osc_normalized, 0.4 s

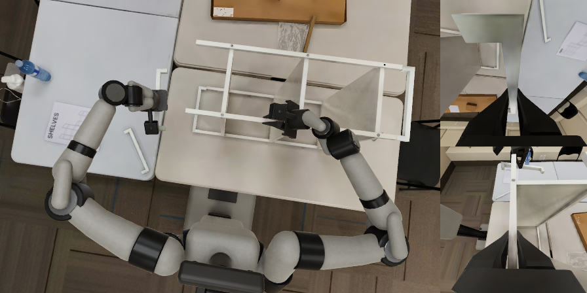R 398 -80 509, -2 74 -67, 100 2 0, 15. L 420 297 413, 14 5 -99, -17 98 3, 14. Camera 227 38 1309, 8 2 -100, 15 -99 0

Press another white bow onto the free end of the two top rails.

[0.000, 0.000, 0.000, 0.000, 0.000, 0.000, 1.00, 0.286, -0.211, 0.432, -0.054, -0.209, -0.173, 1.00]
